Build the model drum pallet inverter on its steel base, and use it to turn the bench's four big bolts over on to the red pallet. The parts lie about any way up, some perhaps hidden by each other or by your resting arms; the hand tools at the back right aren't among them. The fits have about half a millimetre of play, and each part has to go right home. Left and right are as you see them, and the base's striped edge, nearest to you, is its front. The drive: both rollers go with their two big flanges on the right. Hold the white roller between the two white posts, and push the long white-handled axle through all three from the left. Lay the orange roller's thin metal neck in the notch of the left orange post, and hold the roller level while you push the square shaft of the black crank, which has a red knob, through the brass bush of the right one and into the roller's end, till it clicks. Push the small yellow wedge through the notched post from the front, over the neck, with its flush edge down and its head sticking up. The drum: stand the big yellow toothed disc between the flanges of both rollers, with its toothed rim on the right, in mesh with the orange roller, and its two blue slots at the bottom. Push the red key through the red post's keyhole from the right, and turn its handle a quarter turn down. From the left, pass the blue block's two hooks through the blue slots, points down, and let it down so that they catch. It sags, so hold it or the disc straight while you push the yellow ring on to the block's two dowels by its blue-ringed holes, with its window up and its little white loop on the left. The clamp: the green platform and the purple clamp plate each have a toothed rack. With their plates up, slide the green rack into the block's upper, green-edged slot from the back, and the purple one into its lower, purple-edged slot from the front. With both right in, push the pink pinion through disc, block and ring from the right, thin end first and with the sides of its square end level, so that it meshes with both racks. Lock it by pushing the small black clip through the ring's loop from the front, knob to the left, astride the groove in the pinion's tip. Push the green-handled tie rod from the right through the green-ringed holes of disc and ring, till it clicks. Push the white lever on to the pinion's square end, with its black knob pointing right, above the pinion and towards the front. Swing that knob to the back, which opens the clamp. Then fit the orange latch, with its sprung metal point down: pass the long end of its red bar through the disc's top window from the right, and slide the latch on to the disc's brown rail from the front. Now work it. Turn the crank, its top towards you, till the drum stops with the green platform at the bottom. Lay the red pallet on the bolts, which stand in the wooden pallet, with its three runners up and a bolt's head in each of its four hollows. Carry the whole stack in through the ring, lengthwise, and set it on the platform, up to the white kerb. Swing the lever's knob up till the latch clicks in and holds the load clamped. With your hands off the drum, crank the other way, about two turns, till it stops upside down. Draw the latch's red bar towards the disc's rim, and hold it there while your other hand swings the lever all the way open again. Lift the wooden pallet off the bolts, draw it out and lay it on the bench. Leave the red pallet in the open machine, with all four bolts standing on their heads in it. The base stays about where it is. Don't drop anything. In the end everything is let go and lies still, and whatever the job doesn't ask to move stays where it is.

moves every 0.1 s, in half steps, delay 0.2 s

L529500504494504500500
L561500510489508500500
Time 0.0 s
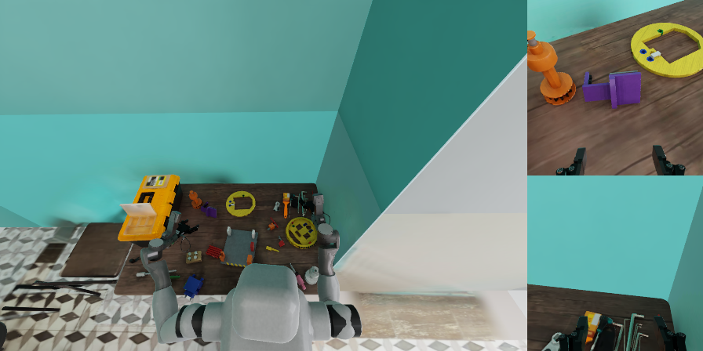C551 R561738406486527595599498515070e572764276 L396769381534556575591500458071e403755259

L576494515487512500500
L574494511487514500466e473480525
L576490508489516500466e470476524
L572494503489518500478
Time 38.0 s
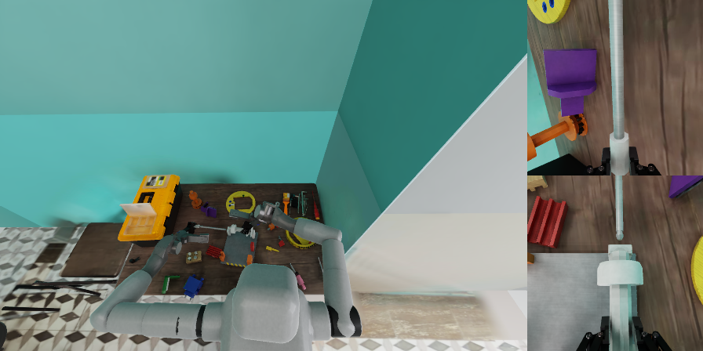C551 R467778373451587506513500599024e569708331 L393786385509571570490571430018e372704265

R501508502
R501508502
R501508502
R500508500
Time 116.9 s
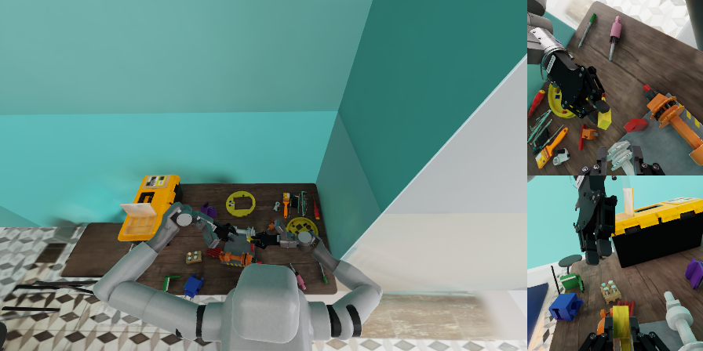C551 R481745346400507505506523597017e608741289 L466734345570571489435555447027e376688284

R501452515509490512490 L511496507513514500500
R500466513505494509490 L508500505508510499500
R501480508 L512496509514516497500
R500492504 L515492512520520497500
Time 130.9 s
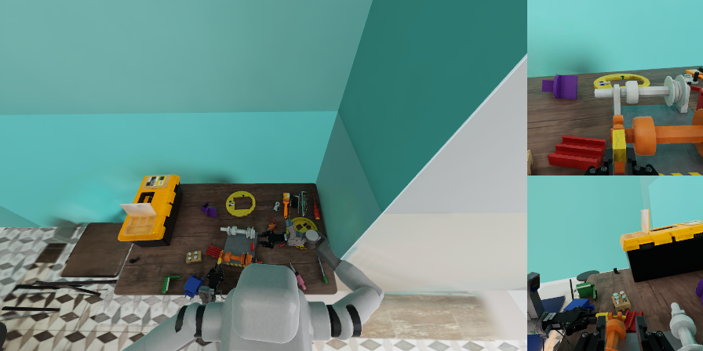C551 R491747347400497497497519598032e609741287 L440781327513500599599500487013e385726231

hold
L501502502
hold
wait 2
L501502502
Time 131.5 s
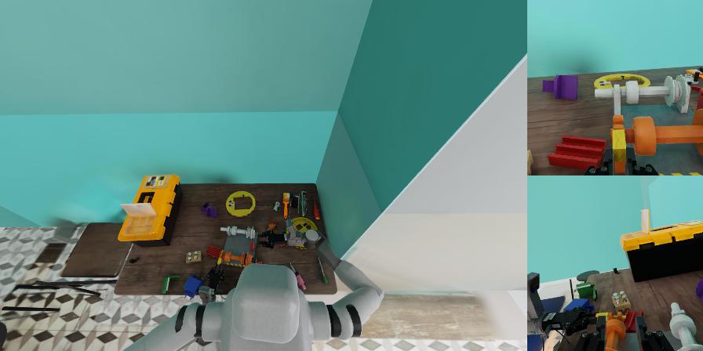C551 R491747347400497497497519598032e609741287 L440781327513500599599500487013e385726231

L501502504
L501502504
L501502504
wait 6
L499498503
L497494503
L497494503502500499490
L497492503
L497492503
L497492503
L497492503
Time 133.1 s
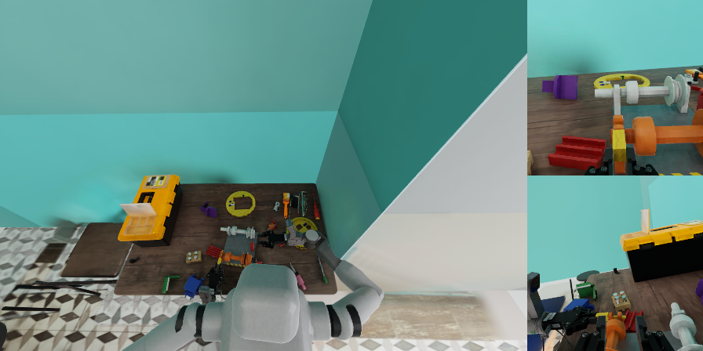C551 R491747347400497497497519598032e609741287 L439780327513500599599500487013e385726231

L497492503
L497494503
L497494503
L499494503
L499494503
L500498504
L502502506500500500490
L504504505
L506506504498502501490
L505506502
L503504503
L503504503
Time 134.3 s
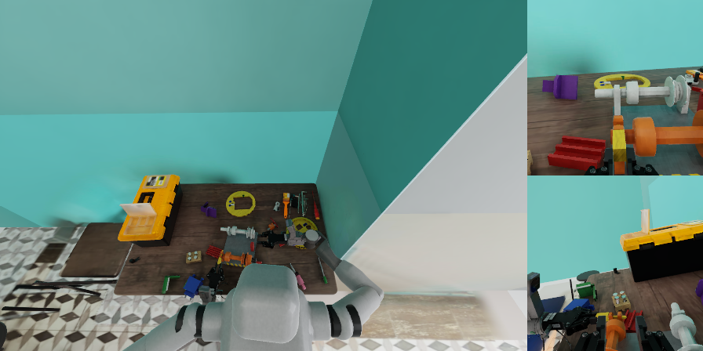C551 R491747347400497497497519598032e609741287 L440780328513500599599500487013e385726231

L503504503
L503504503
L503504503
L503504503
L503504503
L502502499
L499498498500500500490
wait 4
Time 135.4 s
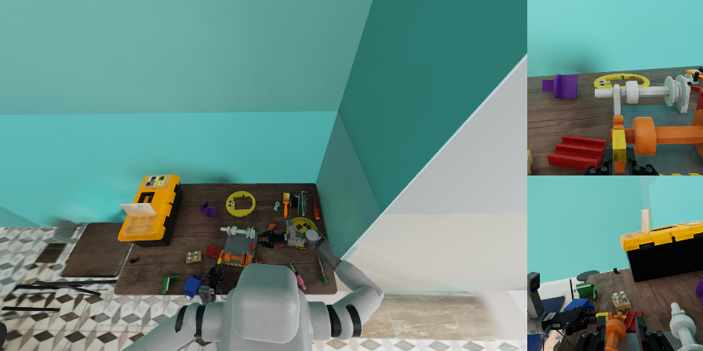C551 R491747347400497497497519598032e609741287 L440780327513500599599500487013e385726232

L500500500500500500516
L500500500500500500516
L500500500500500500512
hold
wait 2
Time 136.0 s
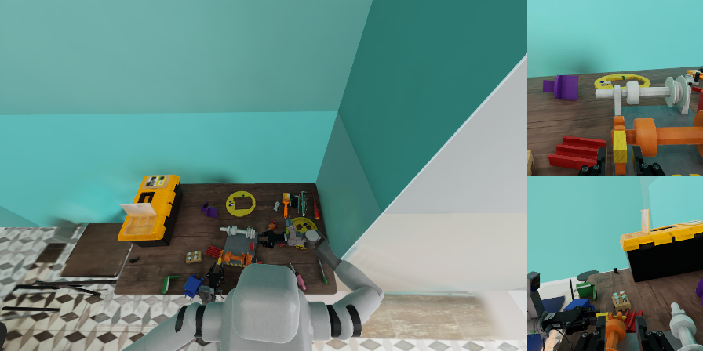C551 R491747347400497497497519598032e610740286 L439780328513500599599500487027e385725231

hold
R511510500495512493500 L498502484
R522520501489524487500 L496502467
R530524493486526484506 L493504447
R531526493487524481506 L490504433
R534528494488524479500 L492508456
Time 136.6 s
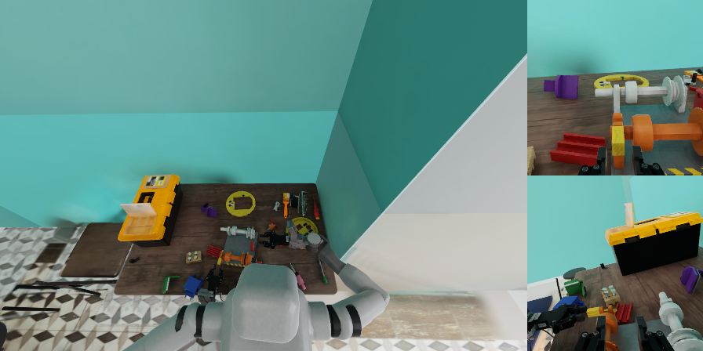C551 R494749348400503509510524597033e614738282 L439780323513499599599499487027e385724230

R535530496488524479500 L495508487
R537532497490522478500
R538534499489522476500
R541534502488520474500
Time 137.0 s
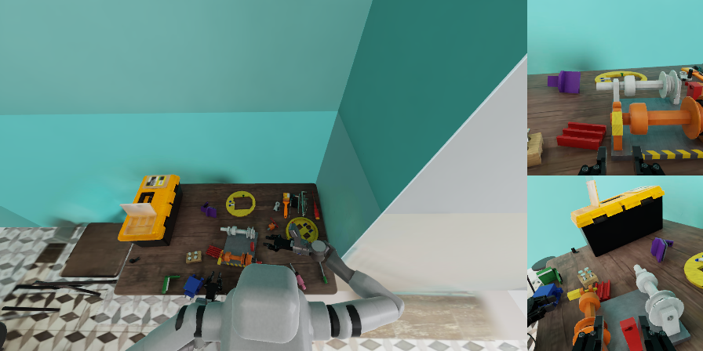C551 R502757348407522528534529590037e622730274 L438780316513500599599499487027e385722228

R543534501488518474500
R544534505490518474500 Le505498490
R544536505488518474500 Le505498490
R546536509488516473500
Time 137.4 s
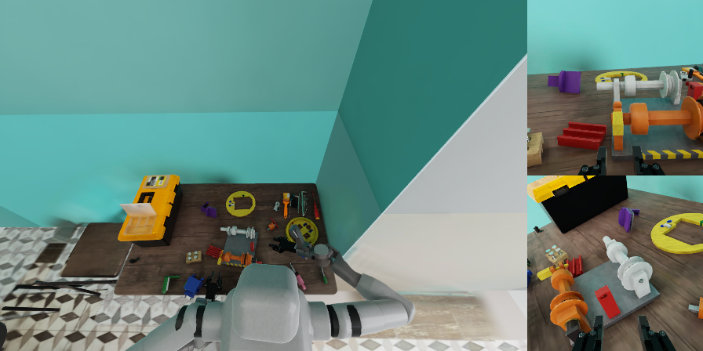C551 R512764350418542539552528581037e625724271 L438780317514500599599500486027e385722228

R548538510488514473500
R548534514488512473500
R549536518487510471500
R548534525489510470500
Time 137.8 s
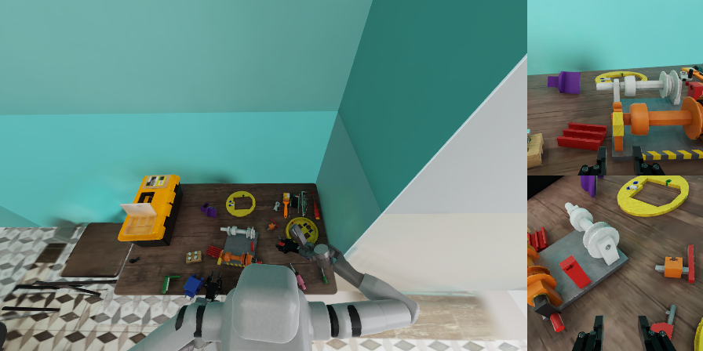C551 R522774351433562542566523571037e626722272 L438780317513500599599500487027e385721227

R549536529489510470500e482530521
R526518518494504485500
R521514518498504488500
R530524519498506482500
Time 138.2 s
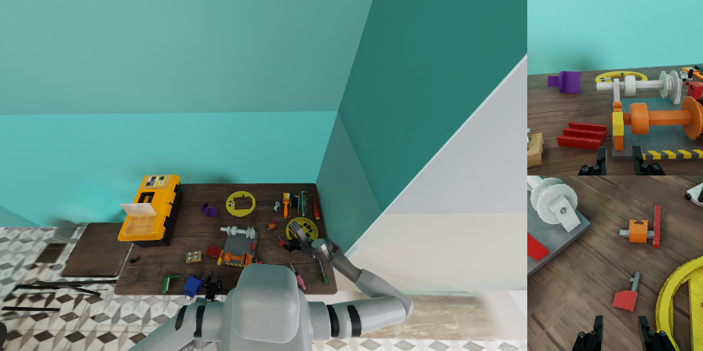C551 R531781355449576540574515566037e624726275 L438780316513500599599500487027e385721227

R528524519498506482500
R515516512498502488500
R512512510499504492500
R514512510498506490500e497496516
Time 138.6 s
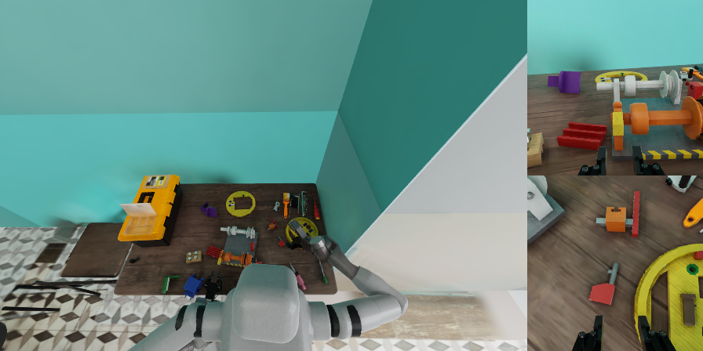C551 R537785359459582540577508563037e622728278 L438780316513500599599500487027e385721227

R513514506497506492500e500492517
R512510509499504492500
R514508508499504492500
R508508504500502494500
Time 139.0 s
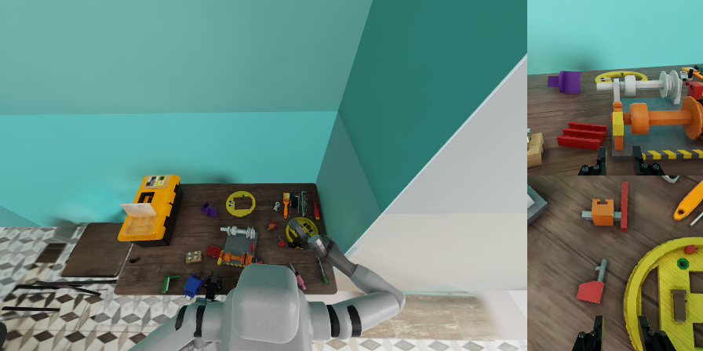C551 R540787361467585541580503559037e621728281 L438780316513500599599500487027e385721227

R508510505500504494500e502490512
R508510504498504494500e503488514
R506504504
R503500503
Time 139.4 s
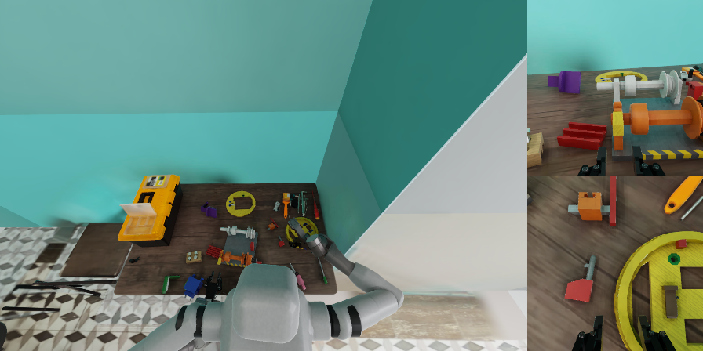C551 R542789362471586541582500557037e621728282 L438780316513500599599500487027e385721227

hold
hold
R498516505
R495528510
R491530510
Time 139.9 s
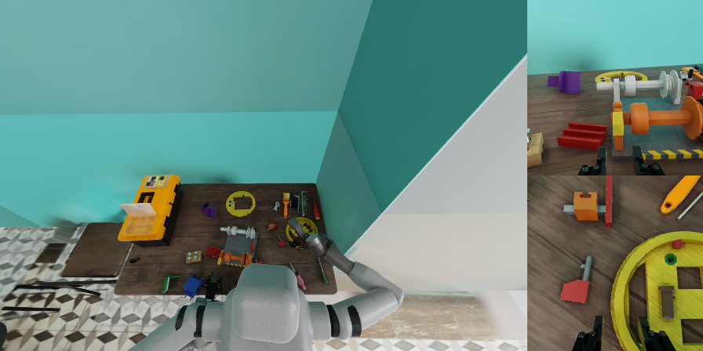C551 R542790363472587541582499557037e620728283 L438780316513500599599500487027e385721227

R493524509
R494516507e498494511
R494512507e500490513
R496512508
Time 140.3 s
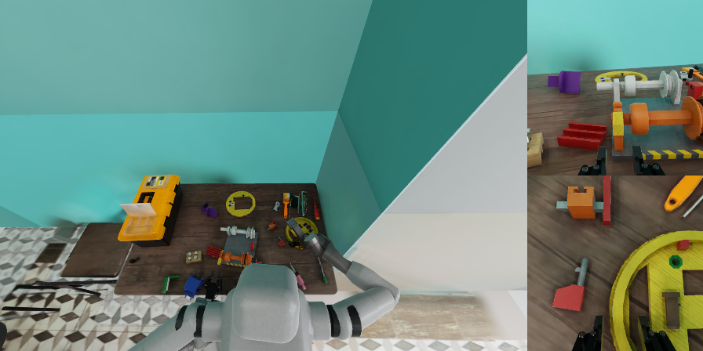C551 R541794364472587541582500557037e619729285 L438780316513500599599500487027e385721227

R498512507
R493514505
R494512507
R495508504501500502463
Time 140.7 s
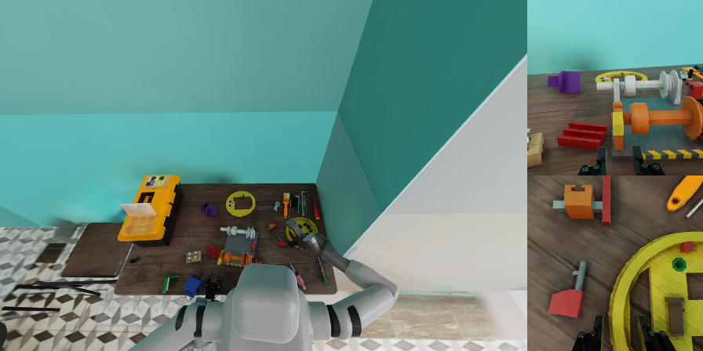C551 R540797366472587541582499557037e618729287 L438780316513500599599500487027e385721227

R498502501501500502463
R499502498500500500476
R500500500500500500478
R500500500500500500477
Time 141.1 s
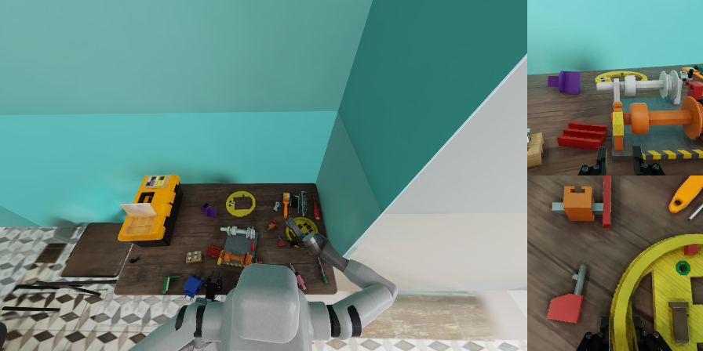C551 R540798366471586541582500557024e618729287 L438780316513500599599500487027e385721227

R500502500500500500477
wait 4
R482460496500500506490
R465420492501502515490
R444398493504502522490
R437400496505504526490
R429406492502504529490
R426408489501504532490
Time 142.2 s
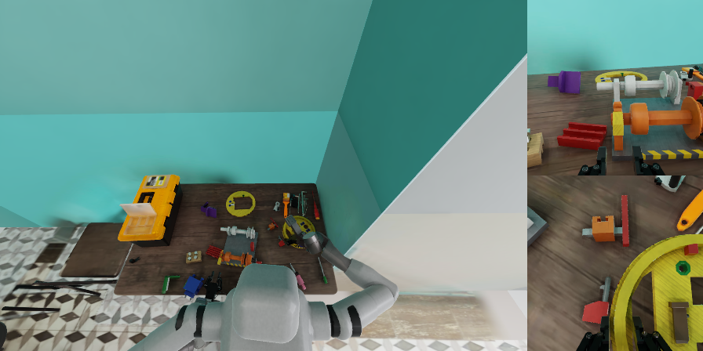C551 R530783364461582541583512555024e618729287 L438780316513500599599500487027e385721227

R425410487501504532490
R423412488501504532490
R422412486500504534490
R422412486499506537490
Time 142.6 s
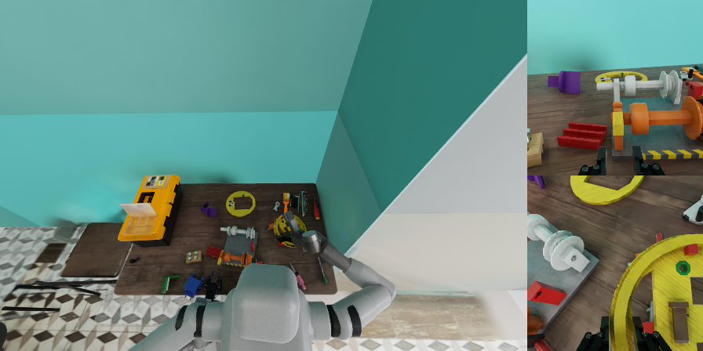C551 R515766361445572542580531551024e616731288 L438780316513500599599500487027e385721227

R427416486496506536490
R431420485496506536490
R435422486496506536490
R437426485494506536490
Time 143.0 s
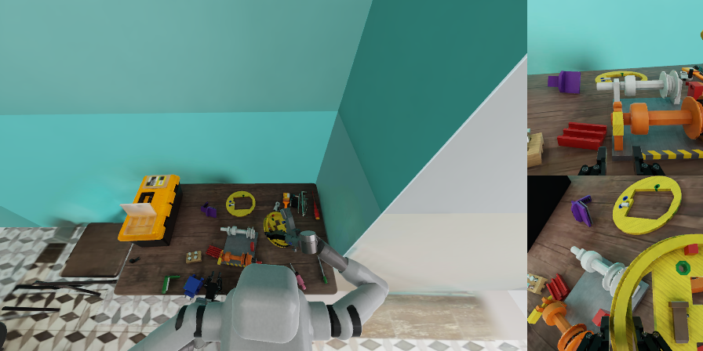C551 R501750358431558543572552546024e612735291 L438780316513500599599500487027e385721227

R441432485492506535490
R446436486490506536490
R451440488490508536490
R453444488490508536490
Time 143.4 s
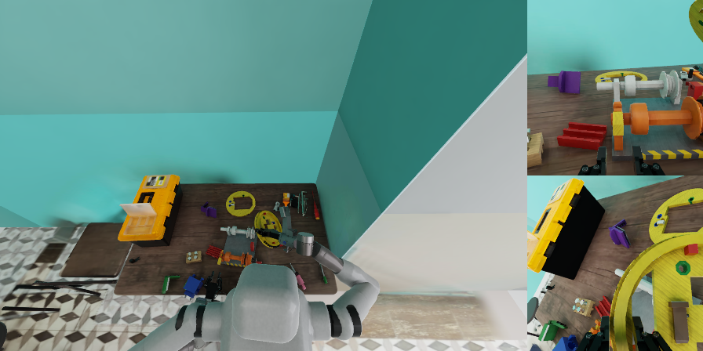C551 R489737356421542544559571538024e606741292 L438780316513500599599500487027e385721227

R458450485489508534490
R464454488487508535490
R469458490486510533490
R471464491486510533490e454542474
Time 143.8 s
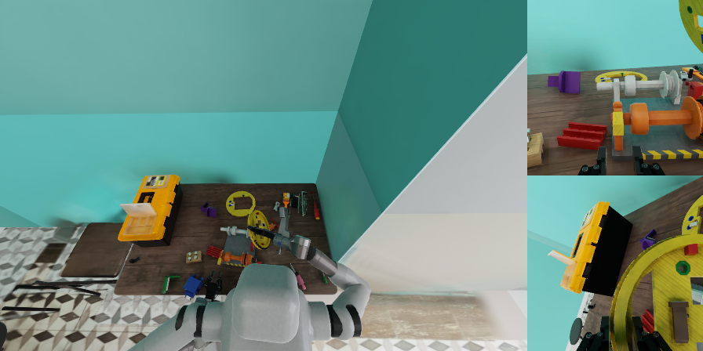C551 R481728355416526547542587527024e599748290 L438780316513500599599500487027e385721227

R476472492486510533490e456542467
R480478492484512531490
R487488494484514531490
R486496492484512531490
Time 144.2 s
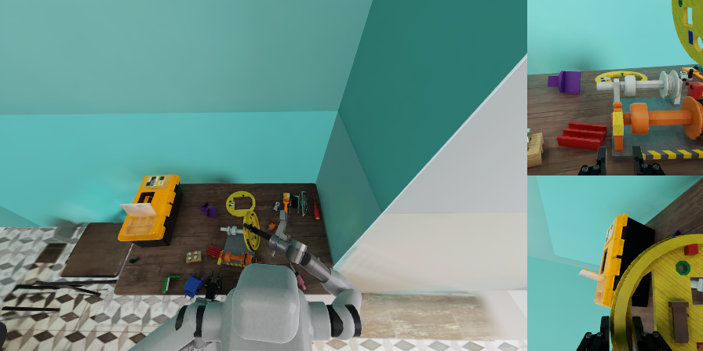C551 R476723355416513553524596514024e592755285 L438780316513500599599500487027e385721227

R491512493487508522490
R495514493492506514490
R499514496495504510490
R497512497495502510490
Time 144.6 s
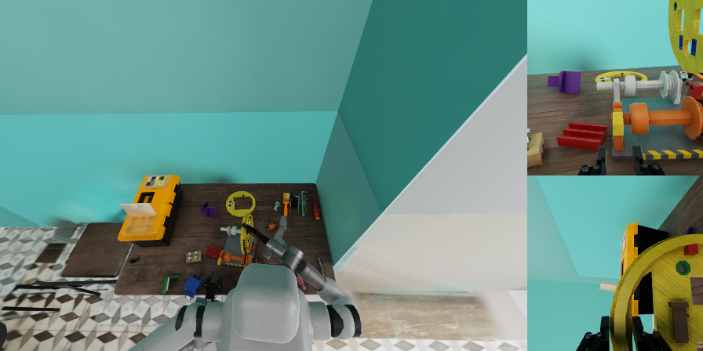C551 R475724354419505559509599505024e587759278 L438780316513500599599500487027e385721227

R498512501495504508490
R499510498495504510490
R499506496497502510490
R499504498
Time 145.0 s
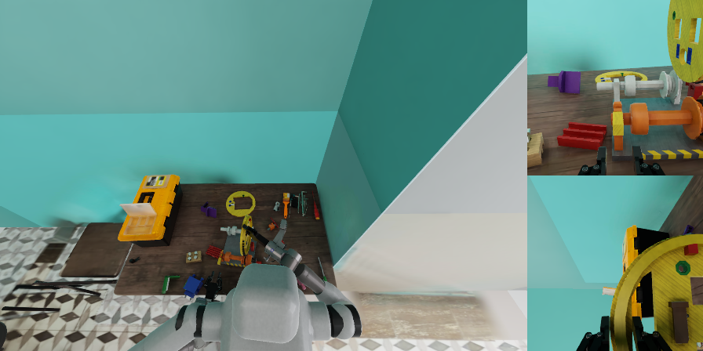C551 R475727354420501561502600501024e587761273 L438780316513500599599500487027e385721227

Re490504491
R499492498e491504493
R500494500
R500492500
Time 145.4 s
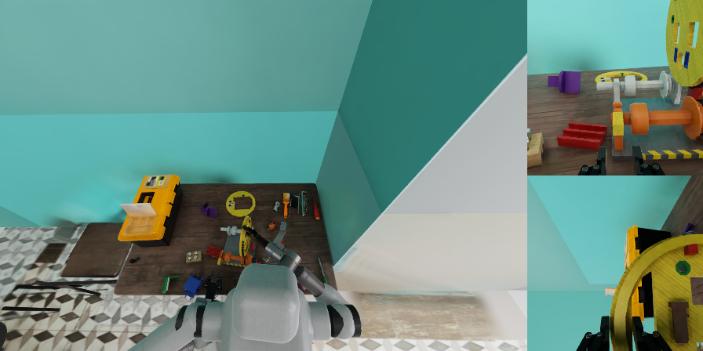C551 R474729354421501561501600500024e586761271 L438780316513500599599500487027e385721227

R500492500
R502492499
R502492499
R502492499
R502492499
R500492500
R500492500
R500494500
R500494500
R500494500
R500494500
R499496498
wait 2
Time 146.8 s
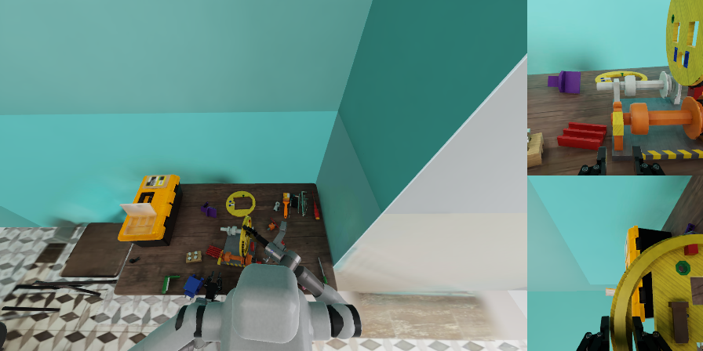C551 R474728354421500561501600500024e586762271 L438780316513500599599500487027e385721227

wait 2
R500504500
R500512500
R498518501498502501490
R499518503
R498516501
